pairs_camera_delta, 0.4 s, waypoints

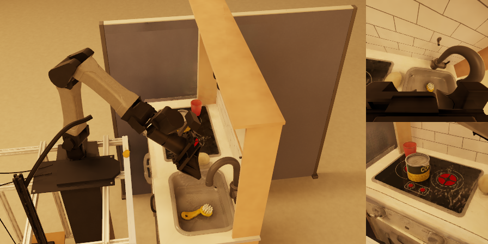R 38 152 1269, 80 51 31, 13 36 -92, 55. Camera 1074, 0 -76 -65

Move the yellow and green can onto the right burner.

position x=-79 y=-127 z=+82 rotation rx=+15.0 ry=-0.8 rz=-9.5 grip=+19
